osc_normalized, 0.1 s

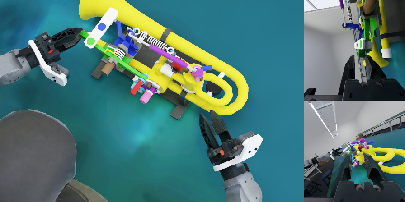R 289 -177 185, 68 71 15, 68 -55 -49, 26. L 363 160 166, 83 -55 -9, -1 14 -99, 22. Camera 6 -175 949, 33 14 -93, 40 -92 0

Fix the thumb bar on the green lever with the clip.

[0.000, 0.000, 0.000, 0.000, 0.000, 0.000, 0.38, -0.005, 0.016, 0.011, -0.003, -0.006, -0.003, 0.46]
